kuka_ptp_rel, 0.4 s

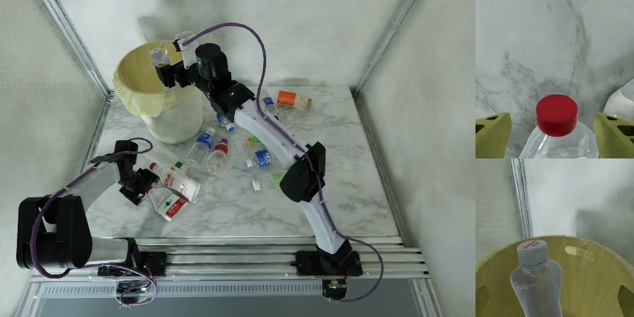R joints 46 132 138 -11 0 2, 490 156 383, 73 68 -9, 68 -73 -2, 93. L joints 3 80 41 -43 5 -54, 237 295 37, 13 -9 -99, 81 -57 16, 59. Camera -110 -9 851, 51 -1 -86, -1 -100 1

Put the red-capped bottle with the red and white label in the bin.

R: PTP_REL {A1 -7.77, A2 -8.19, A3 -7.82, A4 -11.06, A5 -1.82, A6 -1.10}
R: GRIP(85.6)
L: PTP_REL {A1 -0.25, A2 1.71, A3 -2.43, A4 1.61, A5 -0.08, A6 -0.22}
L: GRIP(57.0)
